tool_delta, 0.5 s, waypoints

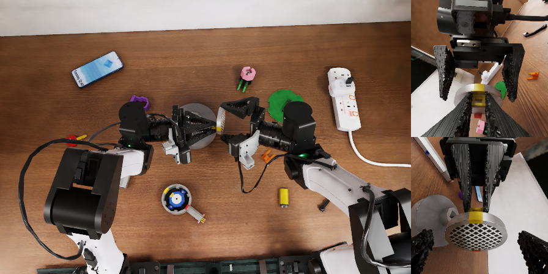R 41 738 317, -89 25 39, -3 -88 48, 94. L 5 731 301, 100 0 5, 3 87 -50, 17. Camera 906, -1 94 35, 100 1 0

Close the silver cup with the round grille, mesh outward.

R498501500500499501496 L500500500500500500485
